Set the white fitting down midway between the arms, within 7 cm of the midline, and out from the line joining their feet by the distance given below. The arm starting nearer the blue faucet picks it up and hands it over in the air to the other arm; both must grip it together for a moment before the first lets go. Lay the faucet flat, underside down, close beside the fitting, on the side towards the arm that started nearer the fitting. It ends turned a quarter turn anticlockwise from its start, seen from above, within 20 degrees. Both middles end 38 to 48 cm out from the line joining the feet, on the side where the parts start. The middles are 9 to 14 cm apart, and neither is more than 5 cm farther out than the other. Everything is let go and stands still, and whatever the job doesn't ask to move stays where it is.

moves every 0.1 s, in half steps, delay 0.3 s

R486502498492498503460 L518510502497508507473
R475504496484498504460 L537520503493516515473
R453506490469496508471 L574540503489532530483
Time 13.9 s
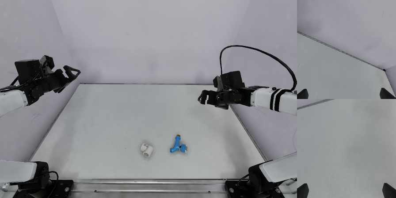C540 R582620390481571567596526499094 L415588398531529591578438494095

R433498489461496511495 L603552502487546544500
R409498472448496513500 L630558492491562556500
R400510454433498514500 L639562484492570565500
R400528429420502508500 L641568467496578567500
R404538411414506503500 L639570457497582568500
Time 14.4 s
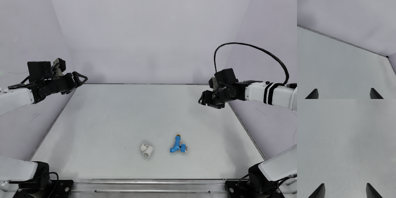C540 R576622389479580556596528497052 L426596398540540582583446486068

R413544393410510495500 L630572441501586566500
R420544382410514491500 L626570432503590562500
R433542383415516485500 L616570419505592558500
R445538387422518480500 L611568410505594555500
R461530398433518479500 L602566399507596551500
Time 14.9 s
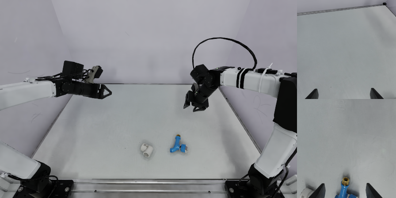C540 R556629380475596516595527485052 L455610391556562555580475446068

R469522409443516479500 L596562394508598549500
R479510426457514482500 L583560386507600544500
R485504442466510483500 L575558382506602543500
R492496459477508489500 L563554378505602538500
R497490472484506492500 L552550377505600534500
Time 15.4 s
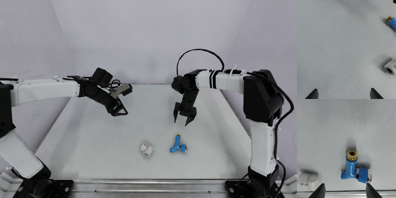C540 R545638364485597479595509471052 L478624373556580521541496409068

R500488480489504495500 L537542387504590529500
R501486484492502496500 L524536399500580524500
R499488486493502497500 L512524425501562519500
R499488486493500497500 L505516442501548514500
R499490488493500497500 L499506464500530510500
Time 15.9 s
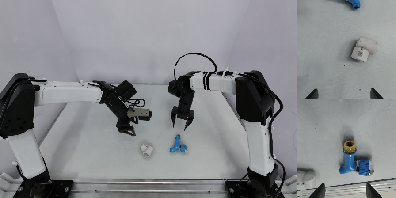C540 R544640360488595470594502467052 L491634351543590494483501402068

R499494491 L498500480499518506500
R500498493 L496498491498510504500
R502502496 L497498492497508502500
L498498494497506502500
L498496494497504502500
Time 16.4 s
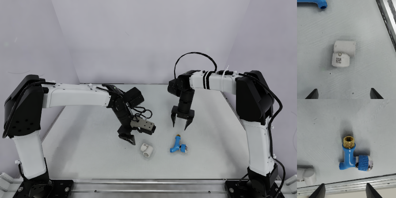C540 R543638359489594468594500467052 L493637343534593486461500408068

L498496494
L498498494
L499500496
hold
hold
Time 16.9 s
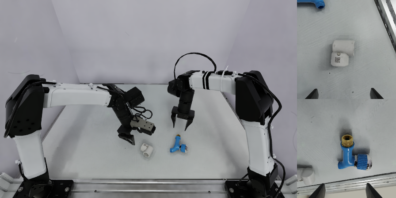C540 R544638358489594467594499467052 L492637343533593485459500409068

hold
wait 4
R502522503 L514516502499504498500
R504542505501498502500 L524536505500508500500
R506574501500496500500 L536568509500512500500
R509602496 L545590507502514499500
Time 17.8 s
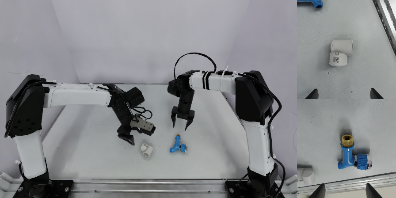C540 R544638358489594467594499467052 L492637343533593484458499409068

R505600494 L541584505504512495500
R501586494 L537570503505508494500
R496560498505496504500 L530544503506504491500
R494542499508496504500 L517536500505502494500
R495532496505496504500 L506534495
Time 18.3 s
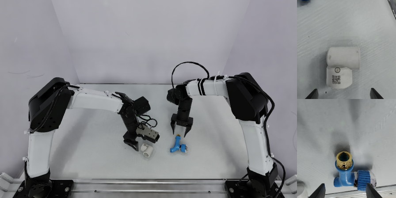C540 R545651357491593465594497467052 L497651343529594480453495412068

R497528492 L500532493
R501520492 L497526492
R504516492 L495520494
R505512489 L494516495
R505510489 L491514494
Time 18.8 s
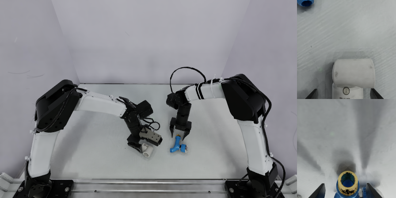C540 R544658357489594468595500468052 L501656344532593481452499413068

R506510488 L490514493
R506510488 L491512494
R505508489 L495508496
R503504493
hold
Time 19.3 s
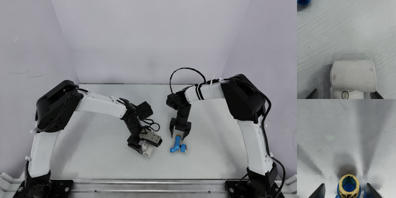C540 R544659357489594468595500468052 L501658343532593481451499413068

hold
hold
hold
R501498502500500500460 L498500501500500500460
R501498502500500500460 L498500501500500500460
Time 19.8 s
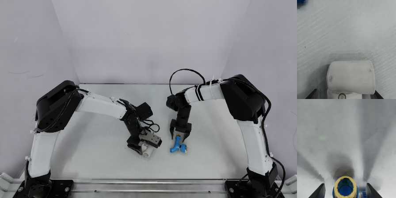C540 R544659356490594467595500469052 L500658343532593481451499413068

R501498502499500498463 L498500501500500500460
R501498502499500498474 L498500501500500500460
R501498502499500498474 L498500501500500500460
R501498502500500500474 L498500501500500500460
hold
